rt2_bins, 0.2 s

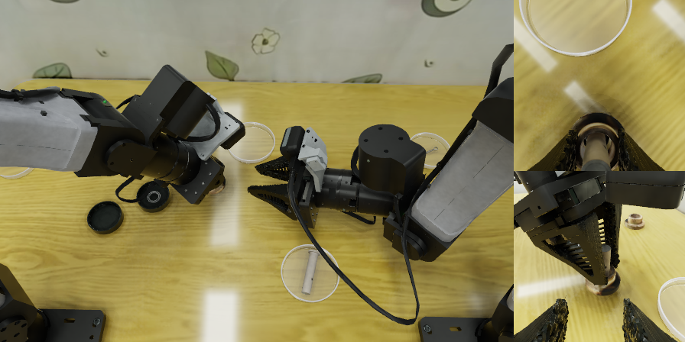R 212 5 70, 25 94 -24, 97 -26 -1, 37. L 239 82 36, 35 -34 -88, -68 -73 1, 28. Camera -86 1 564, 54 2 -84, 2 -100 0

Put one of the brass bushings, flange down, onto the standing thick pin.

0 128 128 128 128 128 128 154 128 128 126 128 128 128 255
